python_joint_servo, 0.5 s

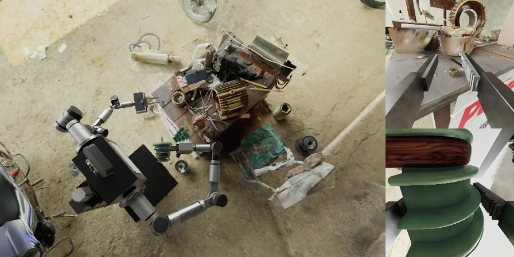R joints -22 70 21 -66 -19 -97 3, 263 -77 445, -75 66 8, 5 -7 100, 60. L joints 75 94 -119 -55 -90 56 116, 490 313 46, 85 -53 -7, -53 -85 0, 31. Camera 260 -331 1746, 16 17 -97, 73 -68 0
right.servo_j([-0.381, 1.226, 0.362, -1.152, -0.332, -1.688, 0.048])
right.gripper.move(0.060)
left.servo_j([1.305, 1.637, -2.081, -0.951, -1.566, 0.981, 2.020])
left.gripper.move(0.031)

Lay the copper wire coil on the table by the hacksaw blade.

right.gripper.move(0.019)
left.servo_j([1.315, 1.628, -2.076, -0.967, -1.569, 0.998, 2.000])
